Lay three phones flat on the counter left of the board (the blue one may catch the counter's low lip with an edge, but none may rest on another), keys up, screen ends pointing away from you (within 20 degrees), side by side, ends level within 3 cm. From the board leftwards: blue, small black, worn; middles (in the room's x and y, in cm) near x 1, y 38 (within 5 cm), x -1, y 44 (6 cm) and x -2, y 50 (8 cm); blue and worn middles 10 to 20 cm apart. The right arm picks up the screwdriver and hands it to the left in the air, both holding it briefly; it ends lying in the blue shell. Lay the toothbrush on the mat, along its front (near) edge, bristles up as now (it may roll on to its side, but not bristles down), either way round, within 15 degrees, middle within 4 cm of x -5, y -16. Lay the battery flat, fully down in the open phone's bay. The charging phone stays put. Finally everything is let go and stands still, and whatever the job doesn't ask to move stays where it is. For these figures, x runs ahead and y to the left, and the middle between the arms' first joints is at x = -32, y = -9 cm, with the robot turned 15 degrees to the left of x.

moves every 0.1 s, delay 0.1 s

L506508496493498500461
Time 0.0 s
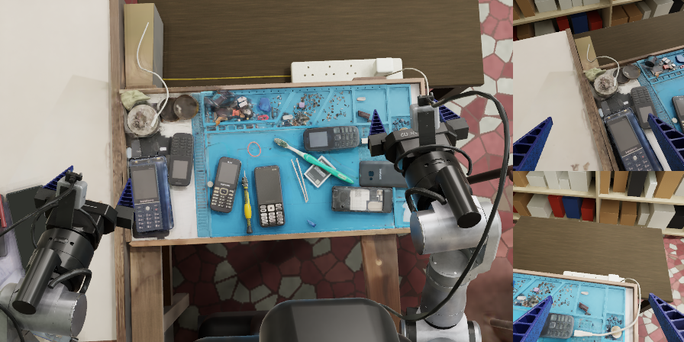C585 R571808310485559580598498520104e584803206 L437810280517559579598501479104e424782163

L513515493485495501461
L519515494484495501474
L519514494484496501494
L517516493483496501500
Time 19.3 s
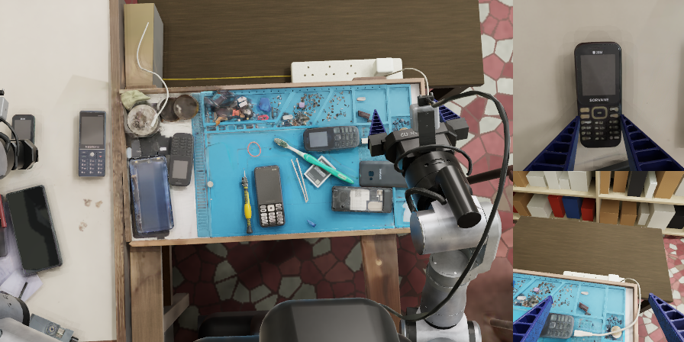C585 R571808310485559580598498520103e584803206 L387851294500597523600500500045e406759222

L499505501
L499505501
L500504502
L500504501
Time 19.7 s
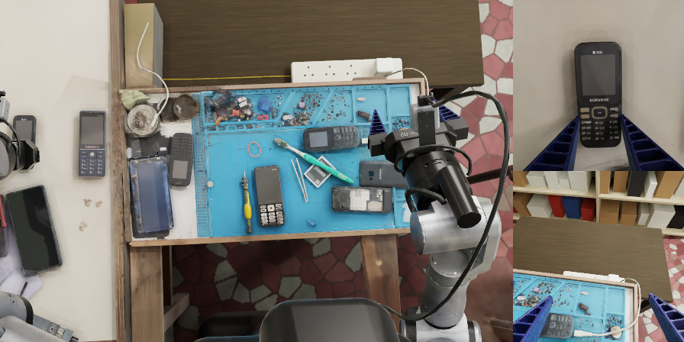C585 R571808310485559580598498520103e584803206 L387853294500597523600500501045e407760222

L500503501
hold
hold
hold
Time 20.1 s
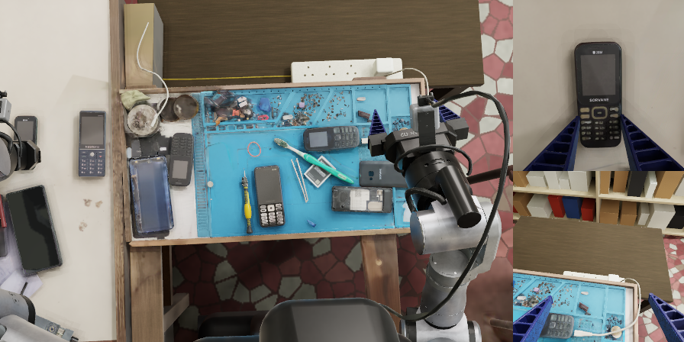C585 R571808310485559580598498520103e584803206 L387854294500597523600500501045e407761223

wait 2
L499500500500499500518
L500500500500499500518
L500500500500500500516
hold
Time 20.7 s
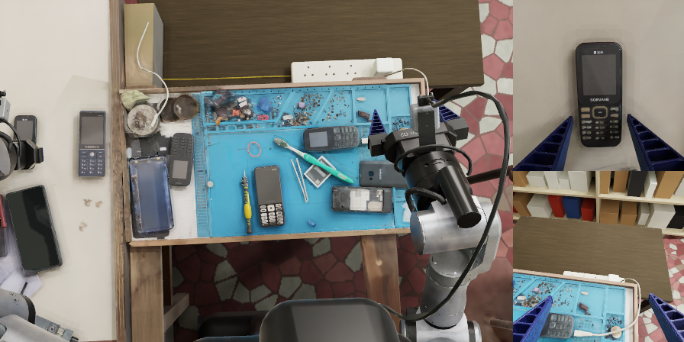C585 R571808310485559580598498520103e584803206 L387854294500597524600500501061e407761223

hold
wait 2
L505481500
L511461500499500500500
L523467500498502500500
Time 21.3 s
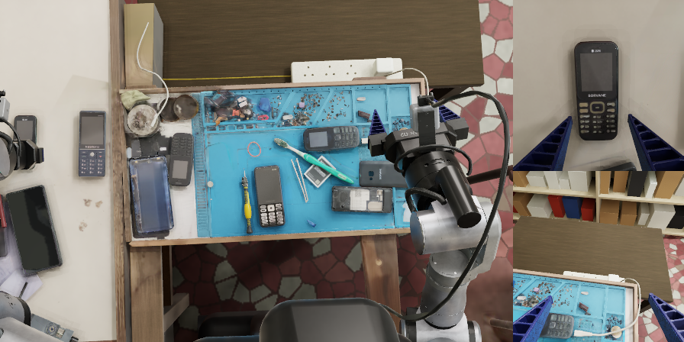C585 R571808310485559580598498520103e584803206 L388849294500597523600500502062e406759222

L534485499497503500500
L537493498497503500500
L523494499
L523497499498502501500
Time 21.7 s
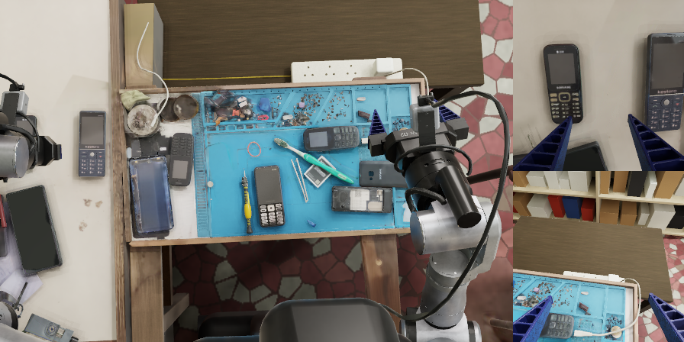C585 R571808310485559580598498520103e584803206 L400842294500598520600500500062e404755220

L529500497497501501500
L539500499497503500500
L526500498498502500500
L526499499498502500500
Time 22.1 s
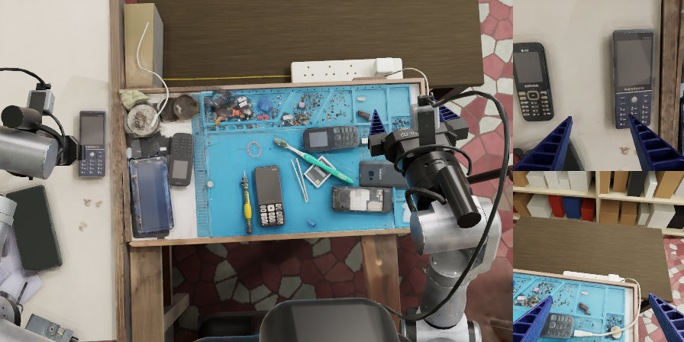C585 R571808310485559580598498520103e584803206 L412842293500599516600500498062e405755222

L530500498497502500500
L539500499497503500500e509512510
L525500499e507510506
L527499500499501499500
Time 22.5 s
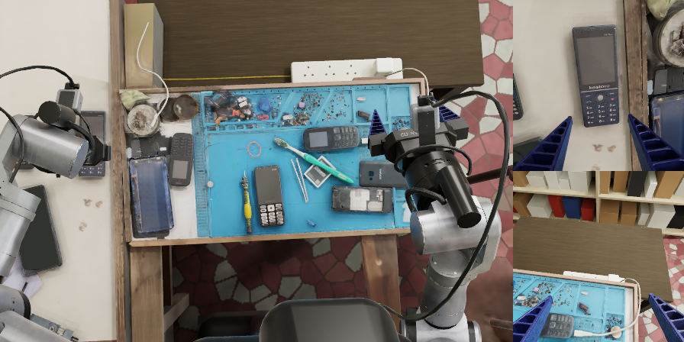C585 R571808310485559580598498520103e584803206 L423842292500599512600501496062e407758225

L530498499498501500500
L538499499497502500500
L525500499
L525500499498502500500
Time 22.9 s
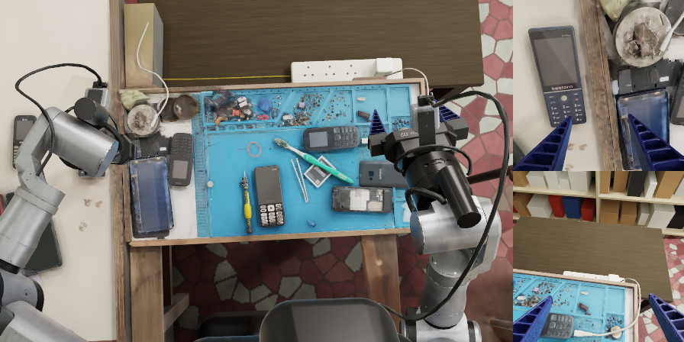C585 R571808310485559580598498520103e584803206 L436842292500600509600500496062e411761230

L530500498497502501500
L538499499498502500500
L524499499
L524500499498502500500
